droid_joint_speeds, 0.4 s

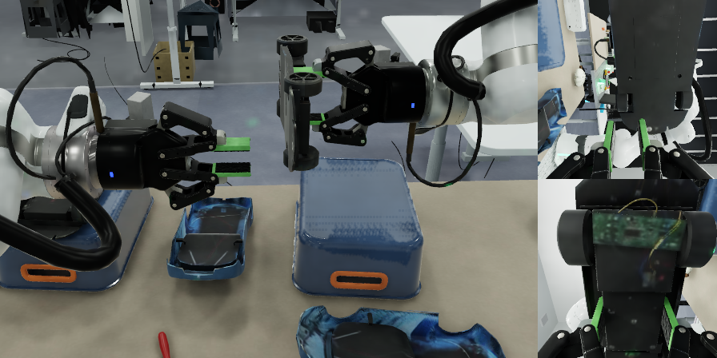R joints -13 17 28 -111 93 105 -35, 572 -29 300, 1 100 -1, -1 -1 -100, 62. L joints -27 4 15 -131 -99 96 48, 478 46 262, -1 -100 0, 0 0 100, 30. Camera -85 34 571, 86 -3 -52, -4 -100 0

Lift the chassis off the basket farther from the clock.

[0.00, 0.00, 0.01, 0.00, 0.00, 0.00, 0.00, 0.76, 0.00, 0.00, 0.00, 0.00, 0.00, 0.00, 0.00, 0.67]
